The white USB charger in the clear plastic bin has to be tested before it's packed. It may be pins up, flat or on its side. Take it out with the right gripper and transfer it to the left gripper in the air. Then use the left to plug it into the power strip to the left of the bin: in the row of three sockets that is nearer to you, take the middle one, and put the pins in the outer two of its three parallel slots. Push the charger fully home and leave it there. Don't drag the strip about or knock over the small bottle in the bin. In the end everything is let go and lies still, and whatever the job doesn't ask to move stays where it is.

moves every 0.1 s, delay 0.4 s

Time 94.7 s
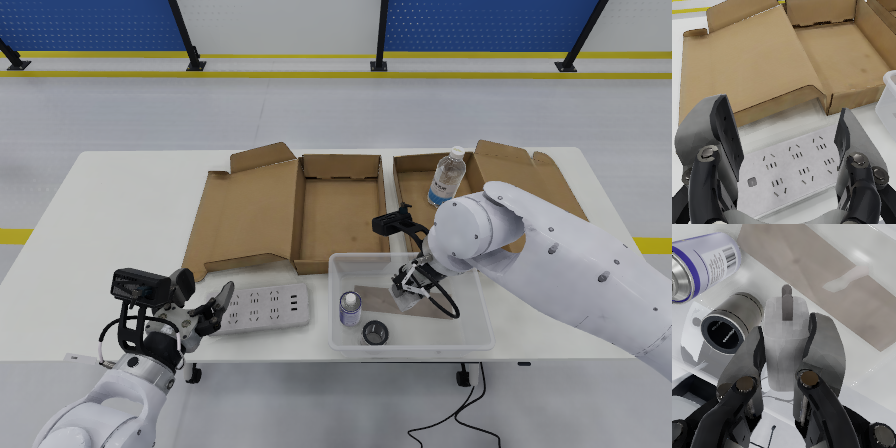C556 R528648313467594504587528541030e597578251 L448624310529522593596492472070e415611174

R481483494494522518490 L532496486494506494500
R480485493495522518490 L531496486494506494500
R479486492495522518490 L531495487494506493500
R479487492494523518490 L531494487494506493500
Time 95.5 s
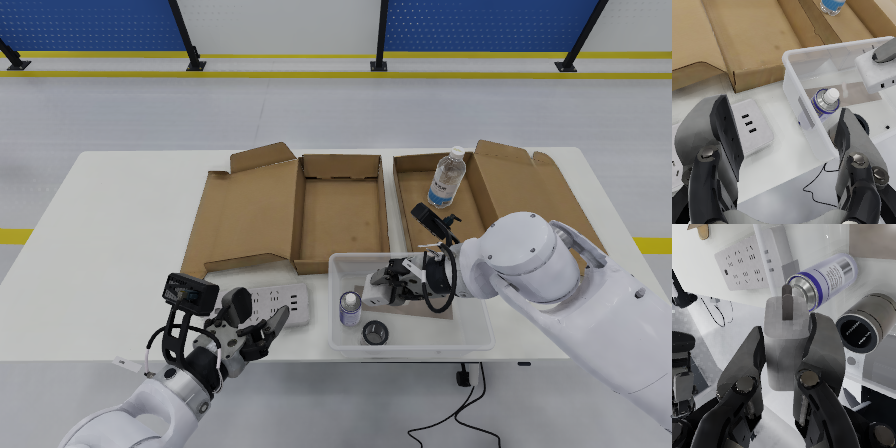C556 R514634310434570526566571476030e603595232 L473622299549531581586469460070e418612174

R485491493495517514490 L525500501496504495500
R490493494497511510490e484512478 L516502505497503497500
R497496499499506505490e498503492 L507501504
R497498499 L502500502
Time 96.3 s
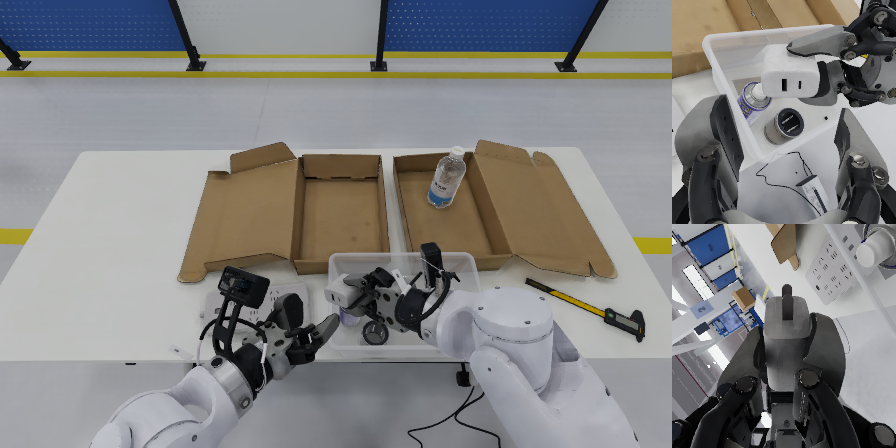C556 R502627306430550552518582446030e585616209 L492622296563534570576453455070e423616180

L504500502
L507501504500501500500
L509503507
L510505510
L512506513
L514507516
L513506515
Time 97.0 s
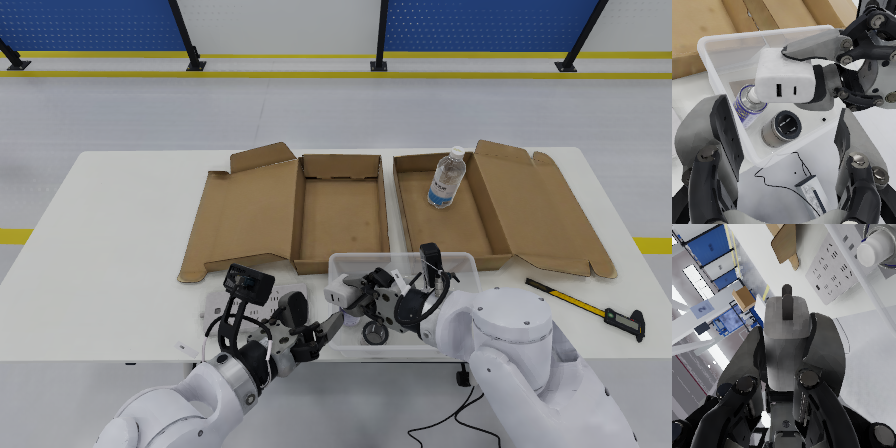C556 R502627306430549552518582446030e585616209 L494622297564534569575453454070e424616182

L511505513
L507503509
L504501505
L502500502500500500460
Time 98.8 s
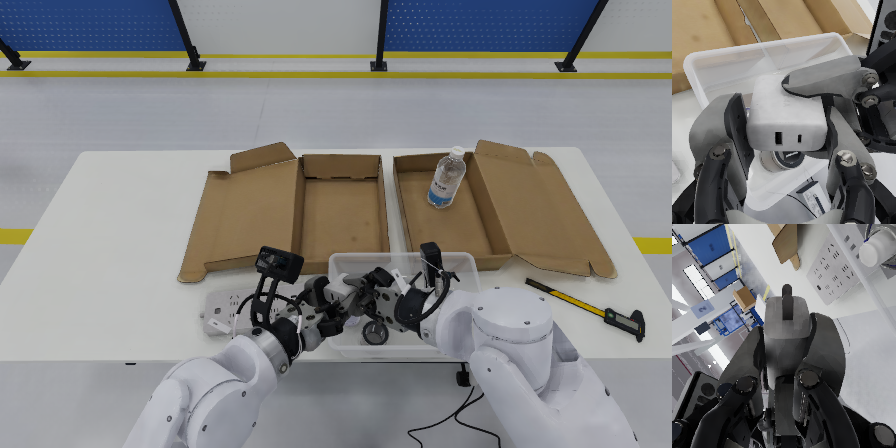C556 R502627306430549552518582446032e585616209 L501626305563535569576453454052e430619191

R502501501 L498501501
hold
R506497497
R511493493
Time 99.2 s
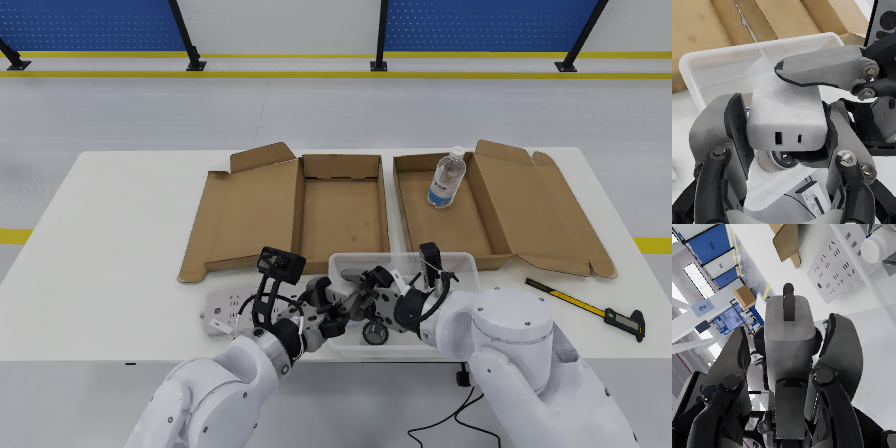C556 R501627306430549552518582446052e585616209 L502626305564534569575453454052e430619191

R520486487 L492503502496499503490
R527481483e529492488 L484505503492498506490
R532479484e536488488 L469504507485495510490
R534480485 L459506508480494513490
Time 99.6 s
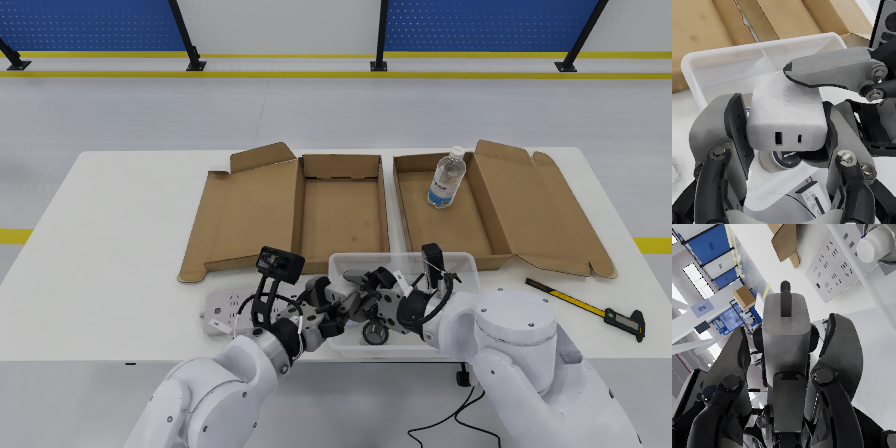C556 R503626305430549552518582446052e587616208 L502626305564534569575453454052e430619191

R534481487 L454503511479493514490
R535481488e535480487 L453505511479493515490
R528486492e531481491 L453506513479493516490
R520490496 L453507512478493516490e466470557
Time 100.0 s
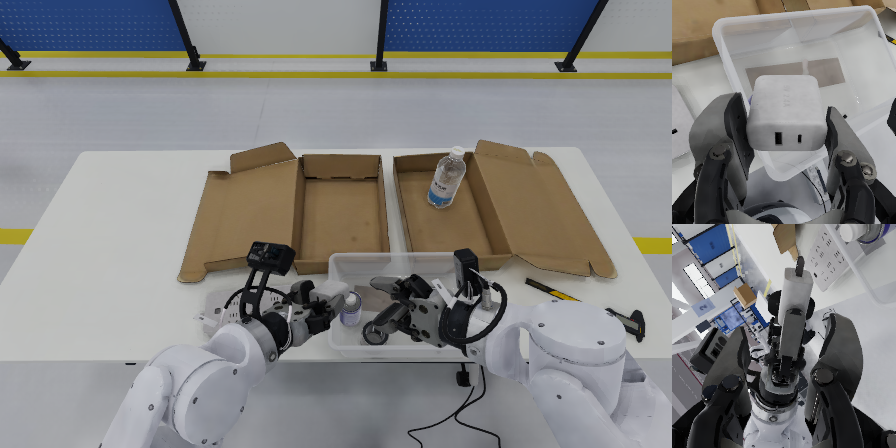C556 R514619298430549551517582445052e597613204 L493631305555555563583455467052e428618197

R509495497 L455510512478493516490e440445563
R503498499e514488502 L451516512478494518490
Re516485505 L450525512478494520490
L459530511478493519490
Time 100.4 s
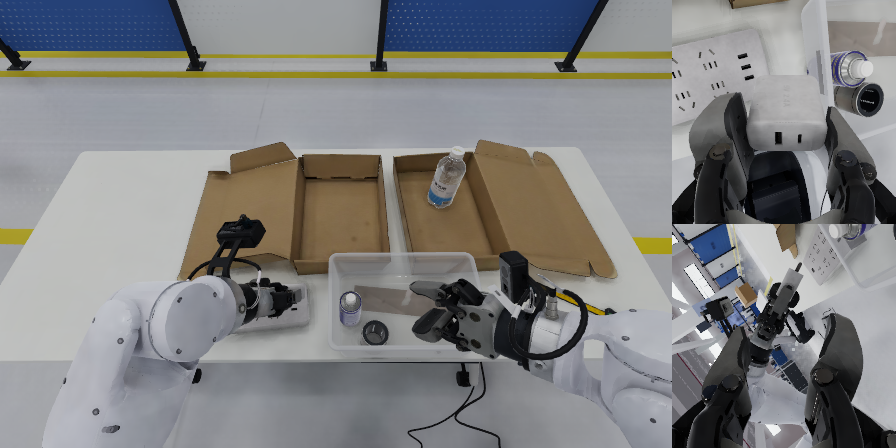C556 R526613294430549552517582446052e609606199 L474635307535583543593466489052e421612216

L474526507484494515490
Re512488505 L486518507490496511490
Re513487505 L498509502495498504490
L499502502
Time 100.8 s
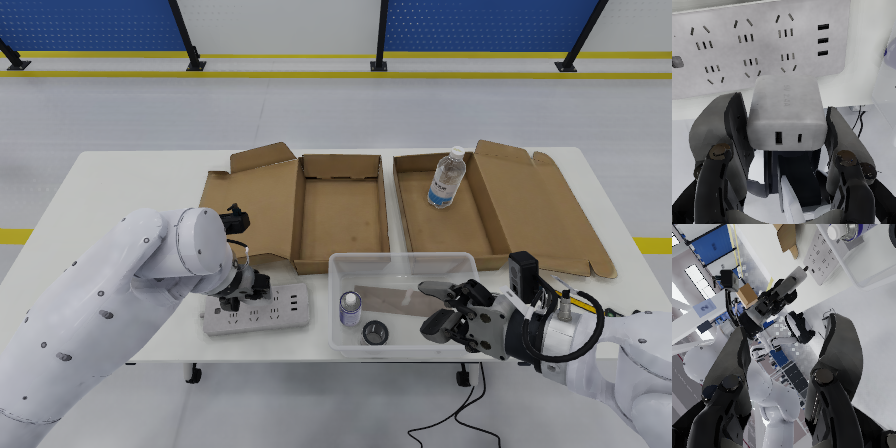C556 R528613293430549552517582446052e614602199 L459644309513598513599487505052e406591238

hold
hold
hold
hold
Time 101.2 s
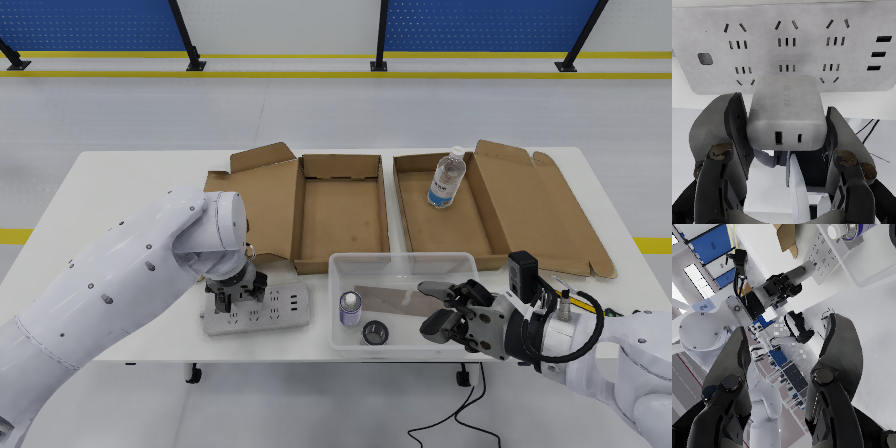C556 R527612293430549552518582446052e616600200 L454651311500600500599500511052e409582248

hold
hold
hold
hold
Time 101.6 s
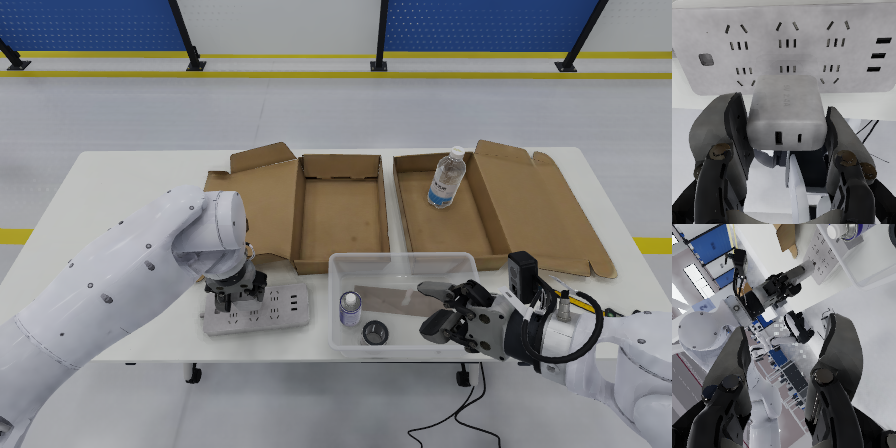C556 R527613293430549552518582446052e617599200 L454651311500600500599500511052e409582248

L501501497
L502504495500498501490
L502506495
L501507496e497495501
L501506498e497494501
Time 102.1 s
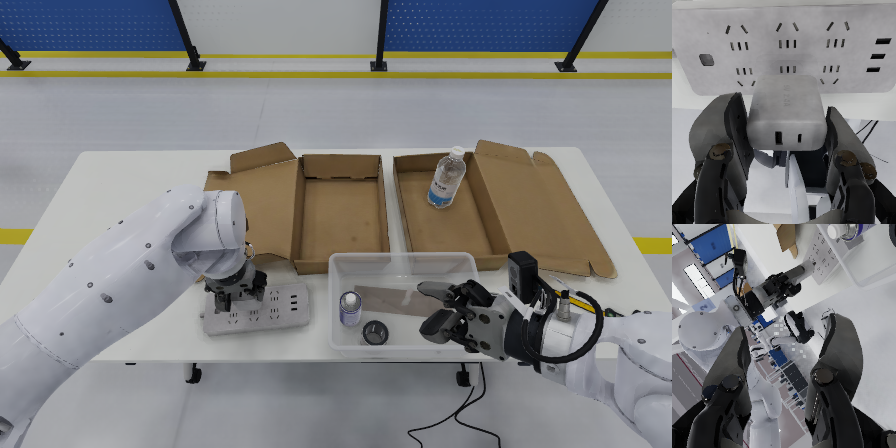C556 R527612293430549552518582446052e617599200 L454651311500600500599500512052e409582248

L497504500
L498503501
L500502500
L500503499
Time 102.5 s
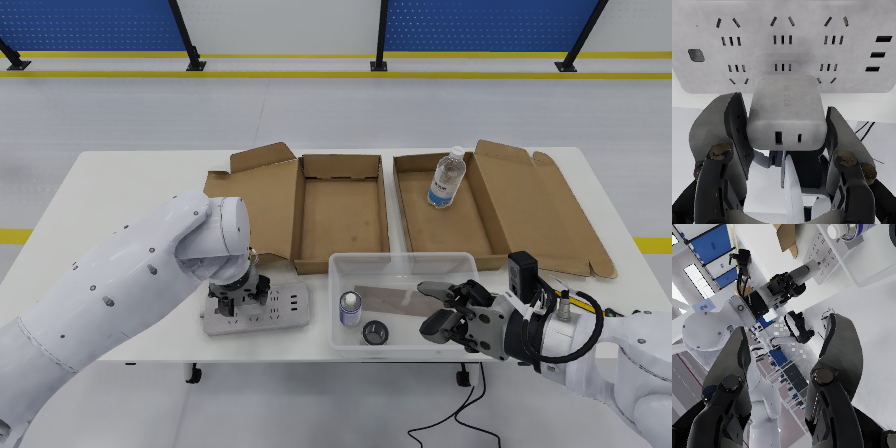C556 R527612293430549552518582446052e617599200 L455653310500600500599500513052e409581248

L501505498
L501506498
L500500500
L500500500
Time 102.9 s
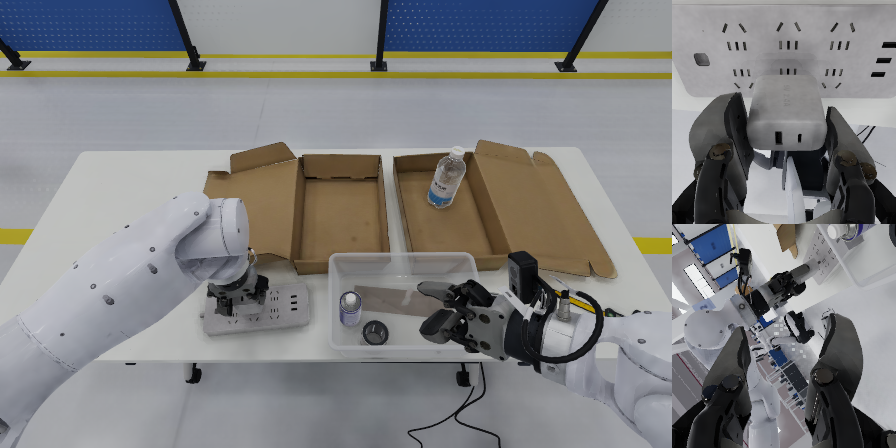C556 R527612293430549552518582446052e617599200 L454654310499600500599500514052e409581248

hold
hold
hold
hold
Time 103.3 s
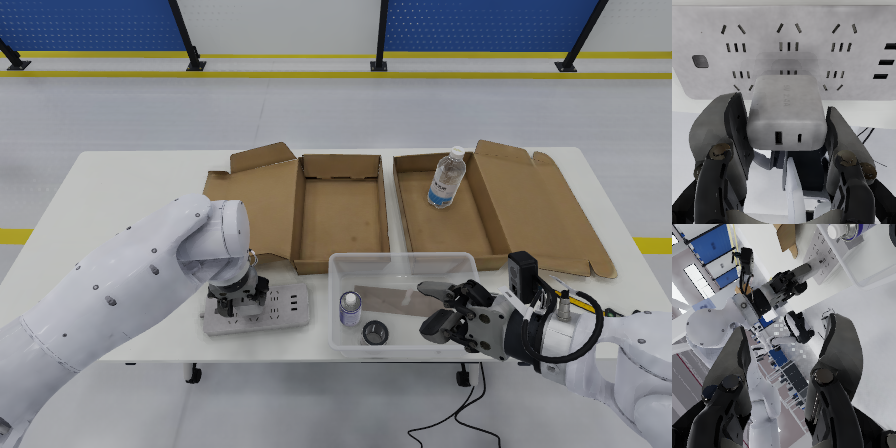C556 R527612293430549552518582446052e617599200 L454654310499600500599501514052e409581248

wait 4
L501499500
L502500499
L501502499
L501504500e499497501
L500504500e499497501
L498503501
L499503501
L499504500
L499504499
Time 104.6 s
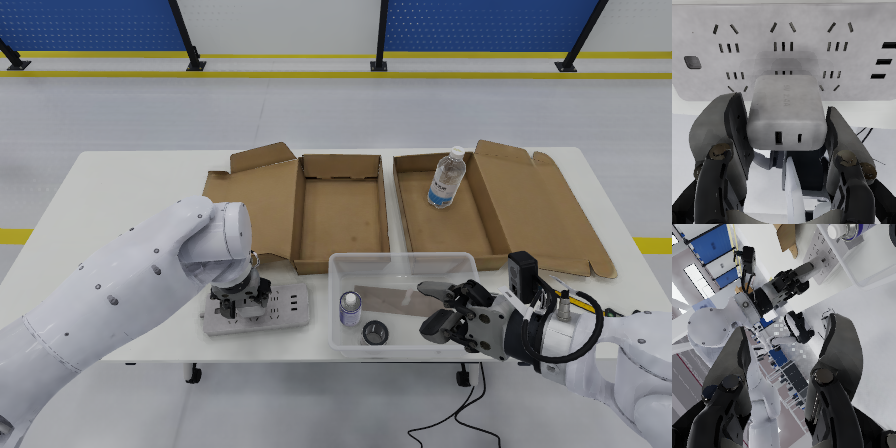C556 R527612293430549552518582446052e617599200 L455656310500600500599500513052e409581248

L500504500
L500505500
L500505500
L500504499
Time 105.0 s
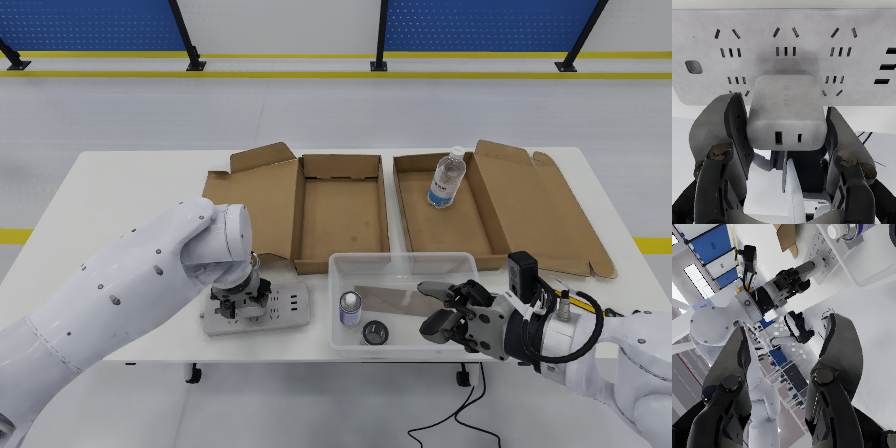C556 R527612293430549552518582446052e617599200 L455657310500600500599500513052e409581248

L500504499
L500504500
L500504500
L500504500
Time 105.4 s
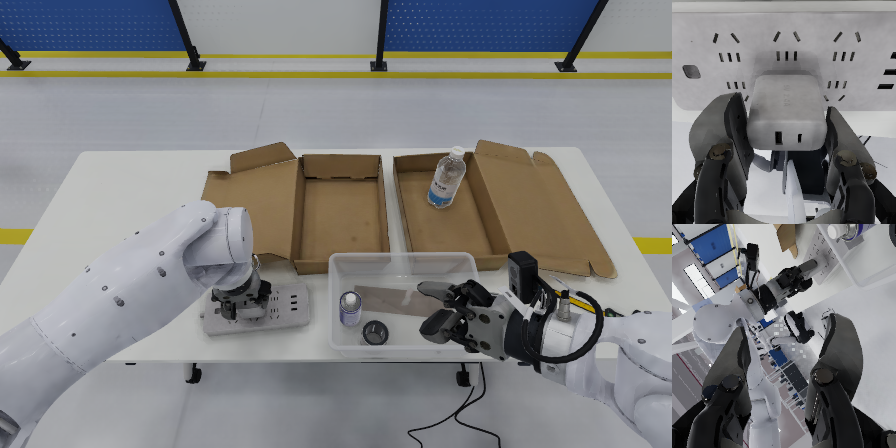C556 R527612293430549552518582446052e617599200 L454659310499600500599500513052e410582248

L500504500
L500504500
L500504499
L499504499
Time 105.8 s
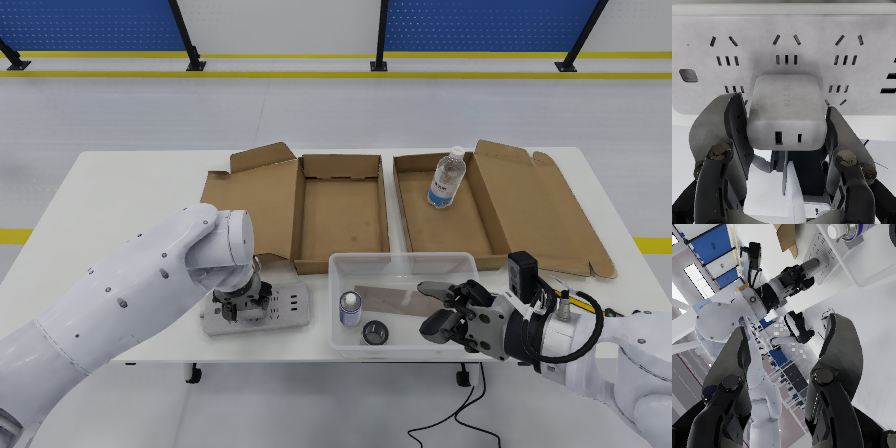C556 R527612293430549552518582446052e617599200 L454660310499600500599500513052e410582248

L499503499
L499501499
hold
L500500500
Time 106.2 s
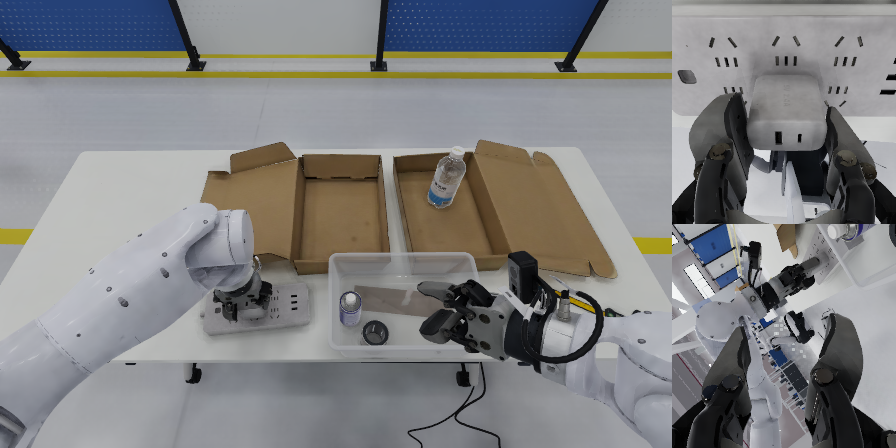C556 R527612293430549552518582446052e617599200 L455660310500600500599500513052e411583248

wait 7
L500500500500500500524
L500500500500500500524
L500500500500500500520
L500500500500500499505
hold
hold
hold
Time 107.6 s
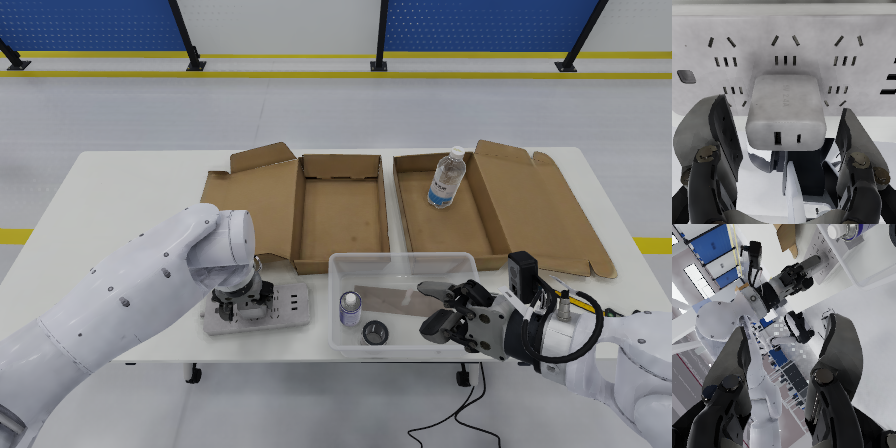C556 R527612293430549552518582446052e617599200 L455660310500600500599500513073e411583248

L499492500
L500484500
L500468502
L500456502e487471508
L499462504e489470508
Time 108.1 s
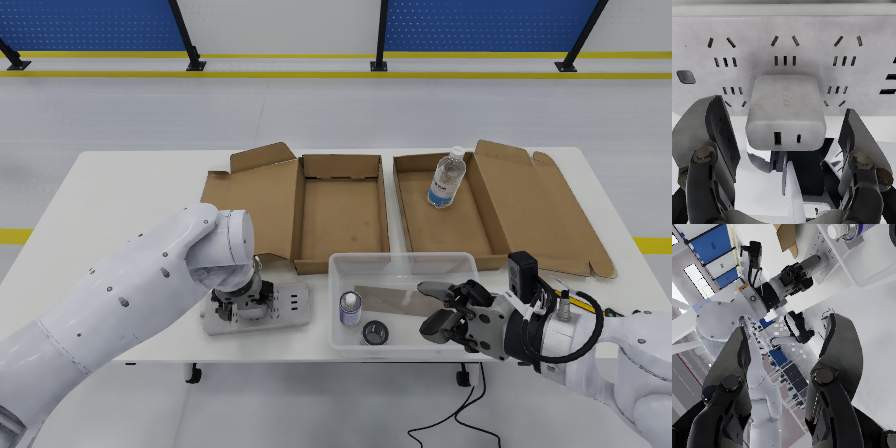C556 R527612293430549552518582446052e617599200 L455660310500600500599500513075e410582248

L497472504
L498487502
L500495501
hold
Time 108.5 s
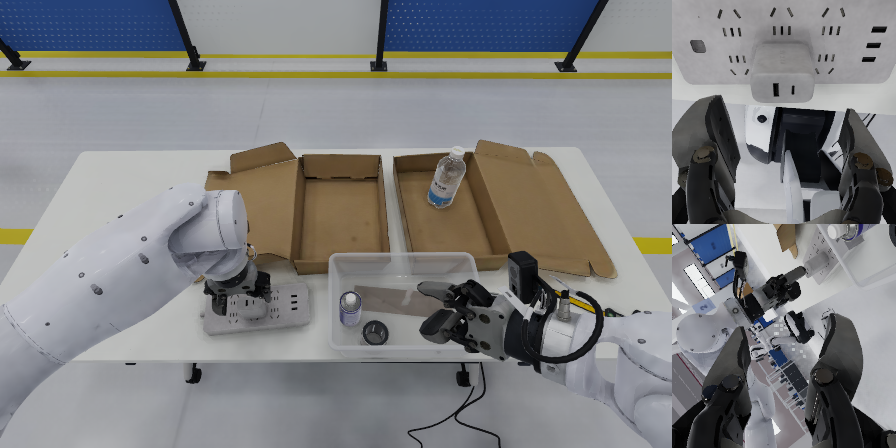C556 R527612293430549552518582446052e617599200 L455648310501600499599499513075e407576250

hold
hold
hold
hold
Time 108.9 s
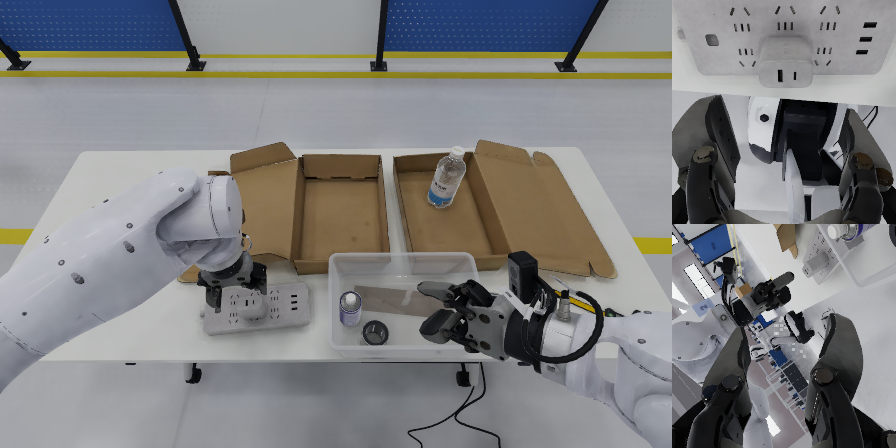C556 R527612293430549552518582446052e617599200 L455643310500600500599500513075e406572251

hold
hold
hold
hold
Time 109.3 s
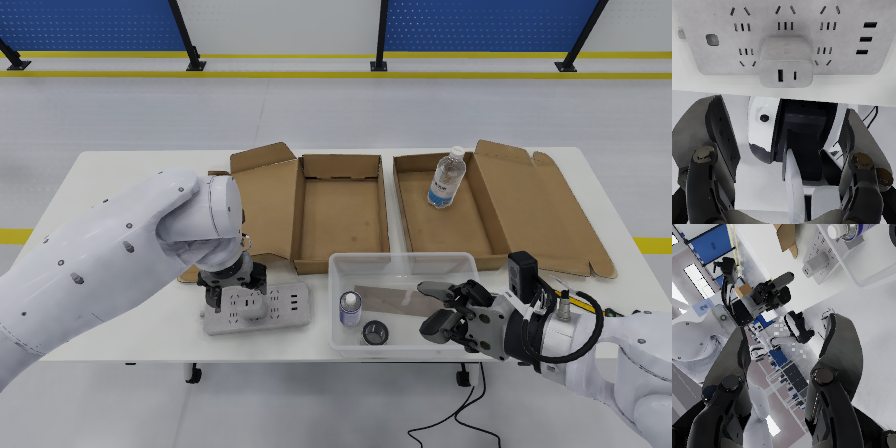C556 R527612293430549552518582446052e617599200 L455643310500600500599500513075e405572251

hold
hold
hold
hold
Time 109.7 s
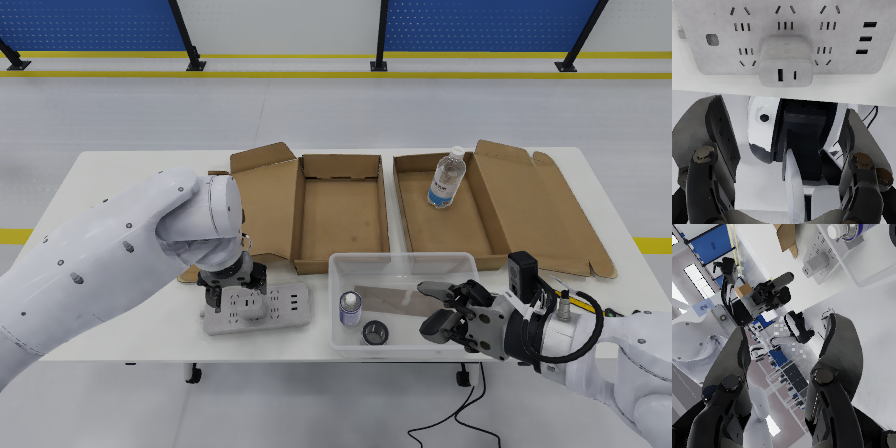C556 R527612293430549552518582446052e617599200 L455643310500600500599500513075e405572251

done
